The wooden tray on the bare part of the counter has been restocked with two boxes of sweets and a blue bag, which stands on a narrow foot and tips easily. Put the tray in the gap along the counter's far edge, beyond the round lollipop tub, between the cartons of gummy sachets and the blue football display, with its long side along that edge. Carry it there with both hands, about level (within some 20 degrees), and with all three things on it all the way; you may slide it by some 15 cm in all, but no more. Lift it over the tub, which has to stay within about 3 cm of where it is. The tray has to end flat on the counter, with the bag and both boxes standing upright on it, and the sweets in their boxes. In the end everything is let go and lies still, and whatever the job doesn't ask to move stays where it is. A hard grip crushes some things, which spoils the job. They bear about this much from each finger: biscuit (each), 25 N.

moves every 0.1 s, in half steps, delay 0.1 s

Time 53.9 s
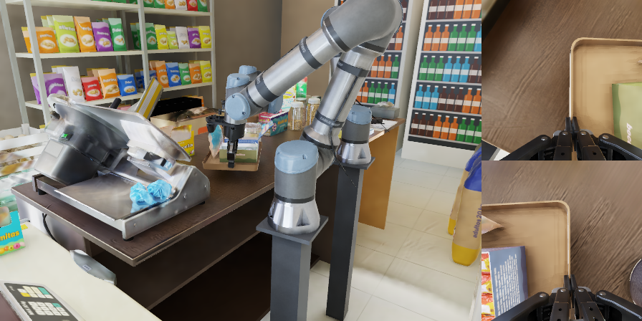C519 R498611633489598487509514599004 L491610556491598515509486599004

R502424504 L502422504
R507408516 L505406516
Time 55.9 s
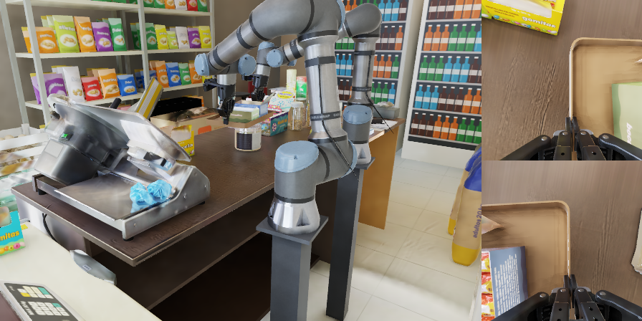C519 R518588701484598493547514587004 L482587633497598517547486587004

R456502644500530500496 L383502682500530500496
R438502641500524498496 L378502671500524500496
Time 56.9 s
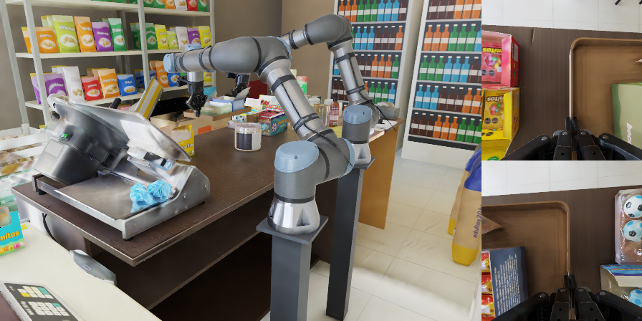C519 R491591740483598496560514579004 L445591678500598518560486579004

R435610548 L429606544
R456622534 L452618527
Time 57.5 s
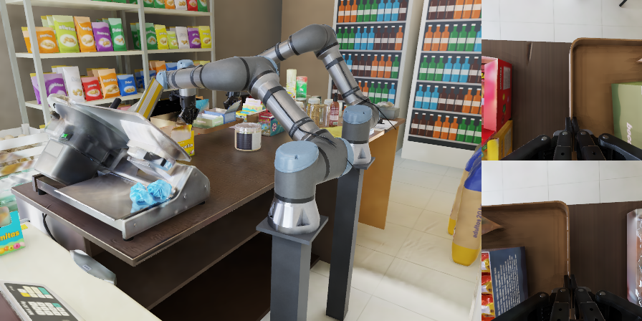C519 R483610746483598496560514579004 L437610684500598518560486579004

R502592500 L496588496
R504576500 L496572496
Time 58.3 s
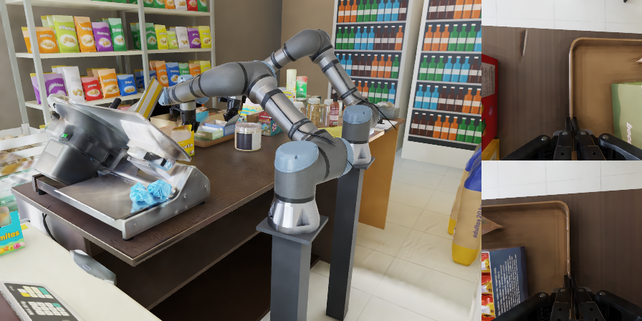C519 R483624746483598496560514579004 L437624684500598518560486579004

R504514500 L498512496
R504510500 L498508496
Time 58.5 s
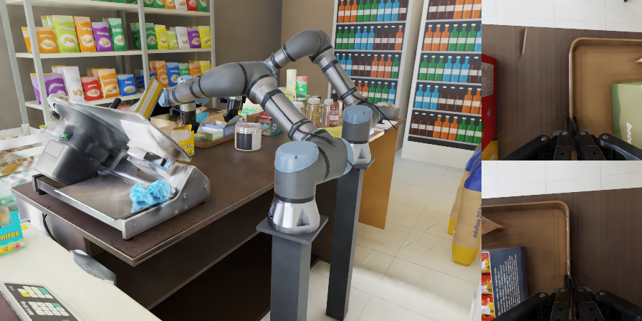C519 R483625746483598496560514579004 L437625684500598518560486579004

R504508500 L496506496
R504506500 L496504496
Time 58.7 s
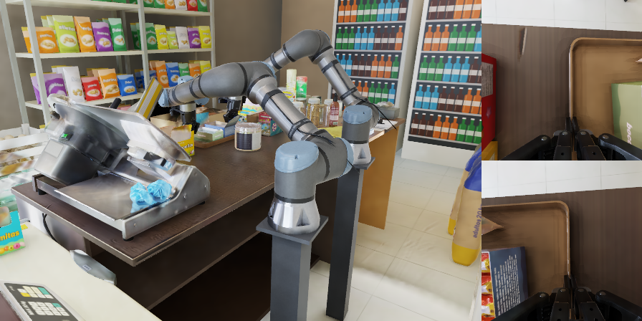C519 R483625746483598496560514579004 L437625684500598518560486579004

R504506500 L496504496
R504504500 L496504496
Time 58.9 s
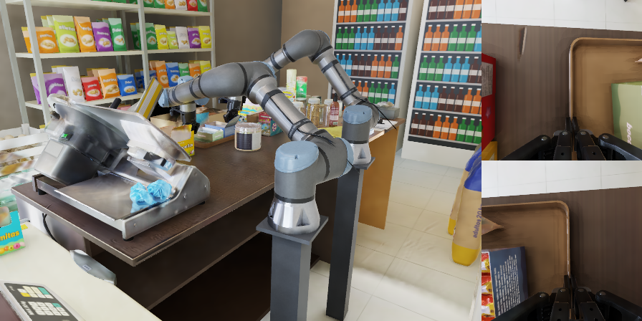C519 R483625746482598496560514579004 L437625684500598518560486579004

R504504500 L496502496
R504504500 L496502496
R504504500 L496502496
R504504500 L496502496
R504504500 L496502496
R504504500 L498502496
R504504500 L498502496
R504504500 L498502496
R504502500500500498524 L498502496498500500524
R504502500500500498524 L498502496498500500524
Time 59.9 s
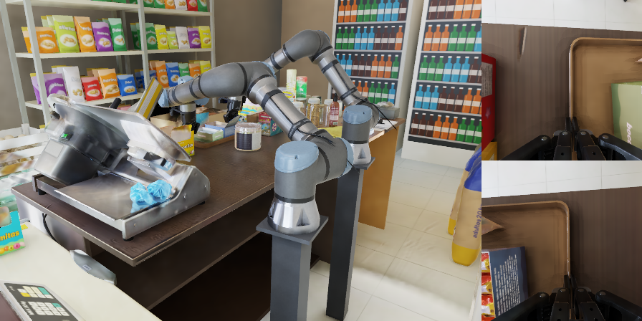C519 R483625746482598496560514579004 L437625684500598518560486579004

R504502500500500498524 L498502496498500500524
R504502500500500498524 L498500496498500500524
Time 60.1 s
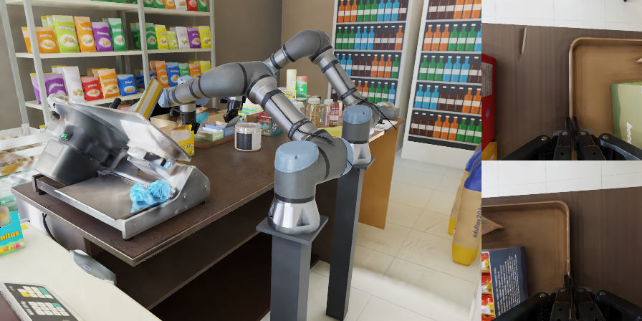C519 R483626746483598496560514578023 L437626683500599517560486579021

R500488496500500500511 L500488500500500500515
R500476496 L502476500
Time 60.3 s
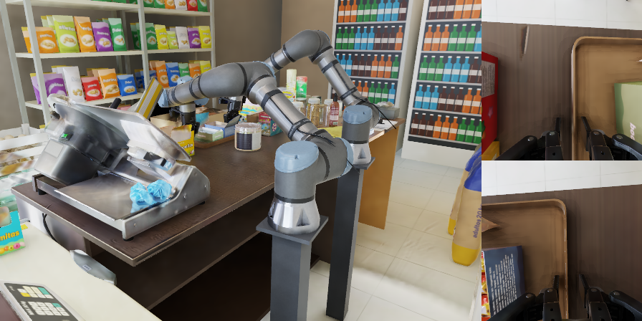C519 R483626746483598496560514578028 L437626683500599517560486579028

R502452496 L504454500
R502430494 L506432498
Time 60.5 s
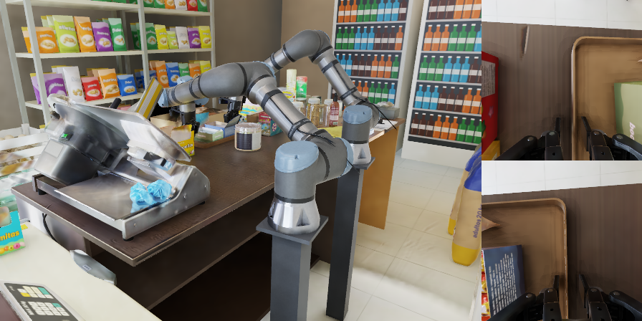C519 R484625746483599495560514578028 L437625683500599517560486579028

R504402494 L508400496
R504380492 L510380495
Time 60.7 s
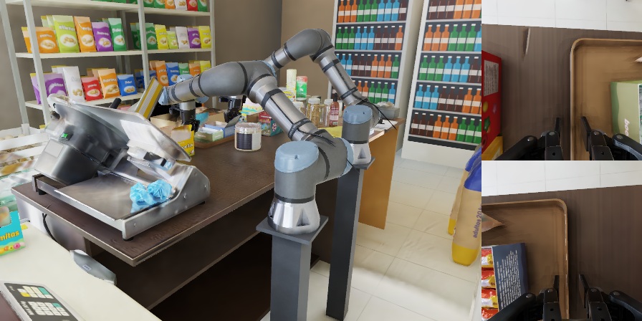C519 R484621746483599495560514578028 L437621683500599517560486579028

R506370492 L512368495
R506366492 L512364495
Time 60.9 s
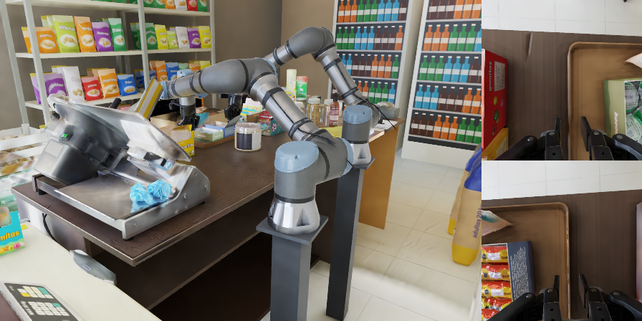C519 R485612745483599495560514578028 L437612682500599517560486579028

R506376492 L512376495
R506388492 L510386495
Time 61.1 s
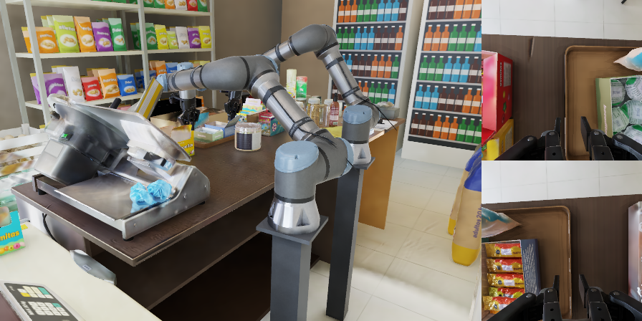C519 R485604745483599495560514578028 L438604682500599517560486579028

R504408494 L510408497
R504424494 L508424498
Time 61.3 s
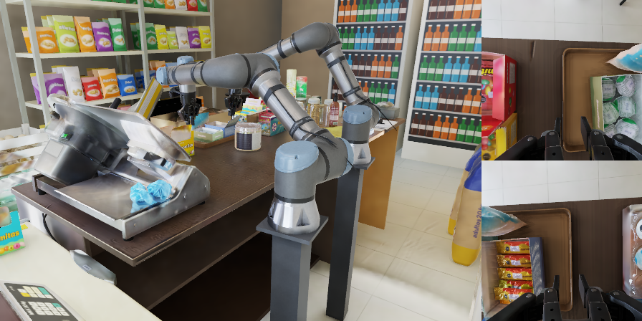C519 R486599744483599495560514578028 L439599681500599517560486579028

R502446496 L506446498
R500464498 L504464500
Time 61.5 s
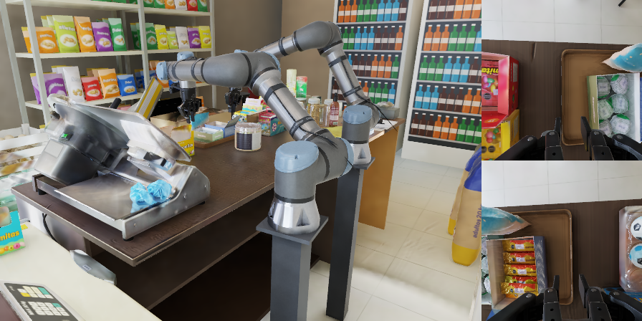C519 R486596744483599495560514578028 L439596681500599517560486579028

R498476498 L504476500
R498484498 L504484502
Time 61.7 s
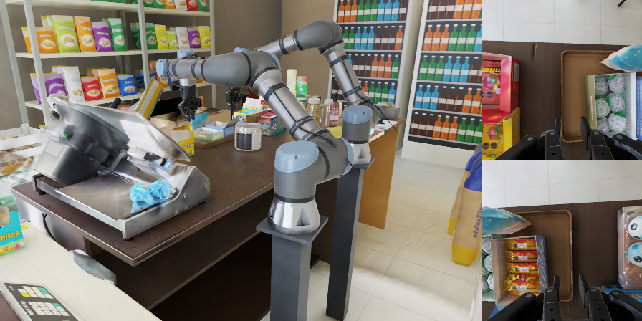C519 R486595744483599495560514578028 L439595681500599517560486579028

R498488498 L502488502
R498490500 L502490502
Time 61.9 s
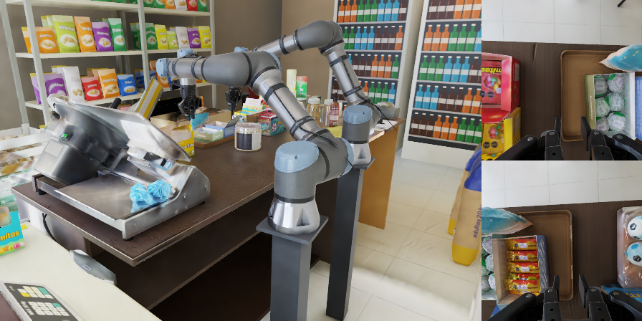C519 R486594744483599495560514578028 L439594681500599517560486579028

R498492500 L502492502
R498496500 L502494500
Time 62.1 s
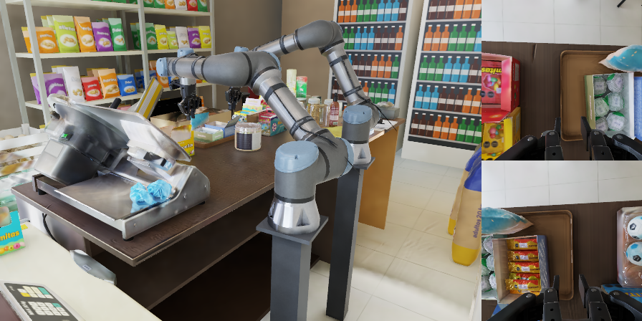C519 R486593744483598495560514578028 L439593681500599517560486579028

hold
hold
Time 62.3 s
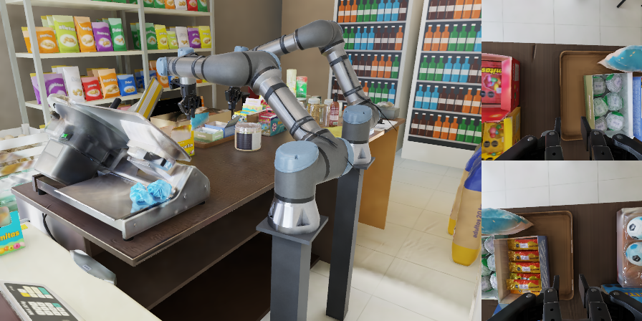C519 R486593744483598496560514578028 L439593681500598517560486579028

hold
L500504500
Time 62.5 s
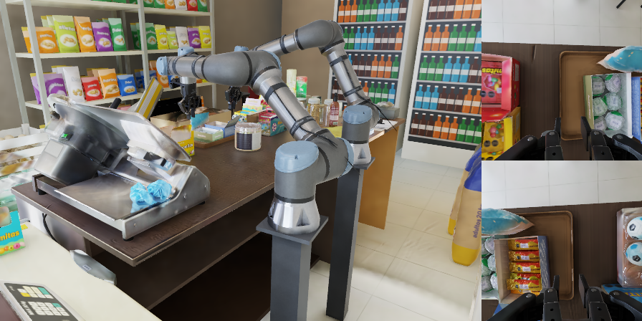C519 R486593744483598496560514578028 L439593681500598517560486579028

L500506500
L500504500
L500504500
L500504500
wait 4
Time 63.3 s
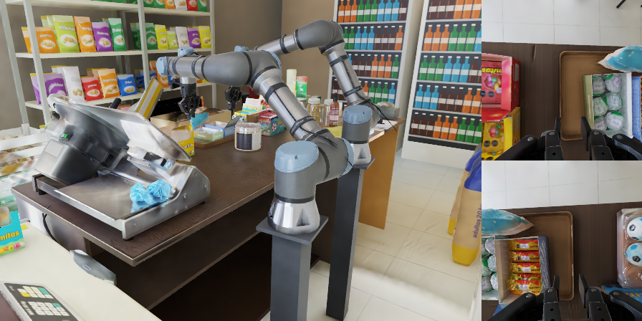C519 R486593744483598496560514578028 L439593681500598517560486579028

hold
hold
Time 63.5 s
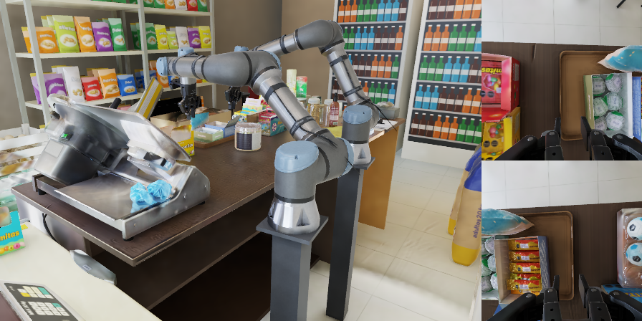C519 R486593744483598496560514578028 L439593681500599517560486579028

hold
hold
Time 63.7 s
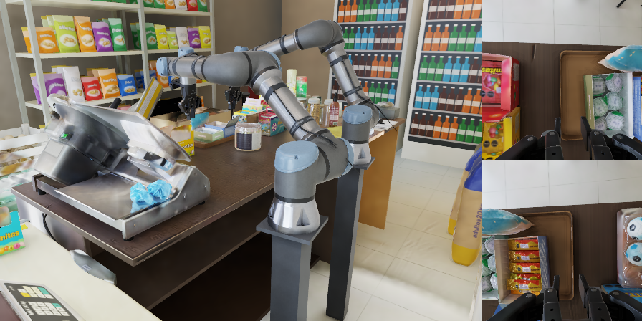C519 R486593744483598496560514578028 L439593681500599517560486579028

hold
hold
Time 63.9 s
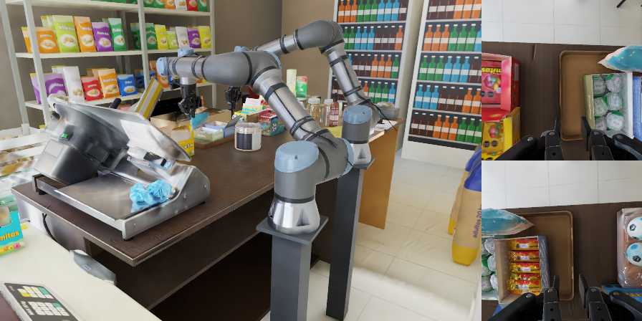C519 R486593744483598496560514578028 L439593681500599517560486579028

hold
hold
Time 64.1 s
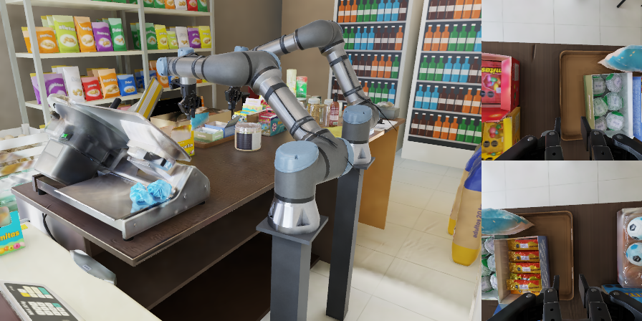C519 R486593744483598496560514578028 L439593681500599517560486579028

done
